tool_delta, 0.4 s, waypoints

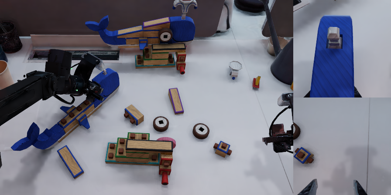R 341 539 332, -6 82 57, 100 0 10, 40. L -157 627 566, 45 69 57, 78 0 -62, 33. Camera 707, 1 77 64, 100 -1 0

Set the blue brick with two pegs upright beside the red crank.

R500500500500500500499 L499500491500499499513
